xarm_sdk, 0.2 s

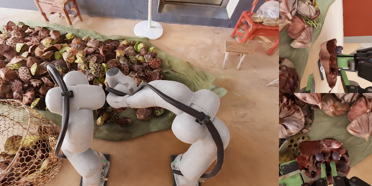R 361 130 217, -2 -5 -100, -23 -97 5, 11. L 368 193 196, -15 -95 -26, -2 -26 96, 49. Camera -144 -5 1153, 54 1 -84, 2 -100 -1
right.set_servo_cartesian([361.1, 130.5, 217.5, 176.9, 0.5, -13.5])
right.set_gripper_position(107)
left.set_servo_cartesian([368.3, 192.5, 196.3, 105.2, 1.3, -8.9])
left.set_gripper_position(473)

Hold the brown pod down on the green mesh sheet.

right.set_servo_cartesian([360.9, 130.3, 217.4, 176.8, 0.6, -13.5])
right.set_gripper_position(0)
left.set_servo_cartesian([369.0, 192.3, 196.8, 105.3, 1.2, -8.7])
left.set_gripper_position(468)
